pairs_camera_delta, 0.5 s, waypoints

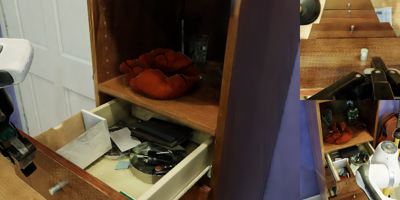R -192 105 469, 18 74 65, -76 -31 57, 0. Camera 306, 0 -90 -45

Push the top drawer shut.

position x=+35 y=+13 z=+47 rotation rx=+3.6 ry=+1.6 rz=-4.4 grip=-1
